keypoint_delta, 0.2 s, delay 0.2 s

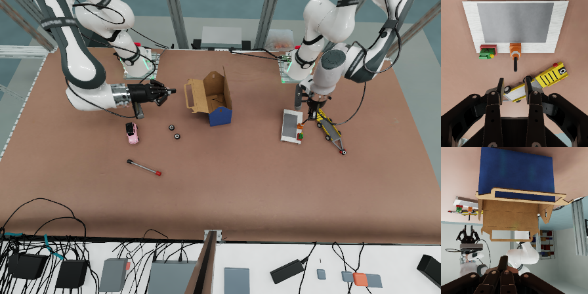R -203 628 467, 87 35 35, -37 -1 93, 0. L 462 773 428, 25 97 -6, 21 0 98, 35. Camera 932, 1 95 32, 100 -1 0

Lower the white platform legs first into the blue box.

R500500500500500500500499500 L503547502500500501500500501
